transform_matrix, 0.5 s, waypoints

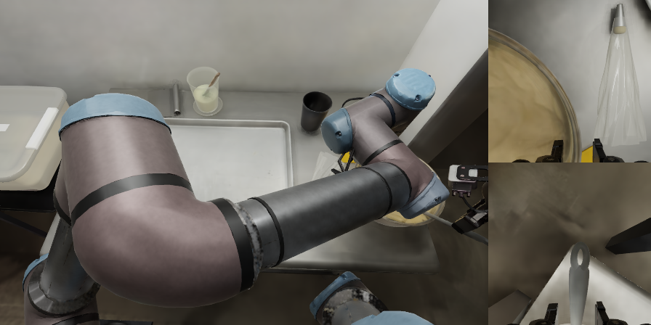R 297 -486 189, -7 -5 -100, -55 84 0, 36. L 490 -312 132, 14 -10 -98, 57 82 0, 30. Camera 87 -8 752, 53 3 -85, 4 -100 -1
right matrix: -0.834 -0.547 -0.069 0.297 -0.545 0.837 -0.048 -0.486 0.084 -0.003 -0.996 0.189; gripper: 0.036
left matrix: -0.809 0.570 0.144 0.490 0.561 0.822 -0.100 -0.312 -0.175 -0.001 -0.984 0.132; gripper: 0.030

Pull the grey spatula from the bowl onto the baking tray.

right matrix: -0.834 -0.547 -0.070 0.296 -0.545 0.837 -0.045 -0.486 0.083 0.001 -0.997 0.176
left matrix: -0.809 0.570 0.141 0.490 0.561 0.822 -0.099 -0.313 -0.172 -0.001 -0.985 0.125
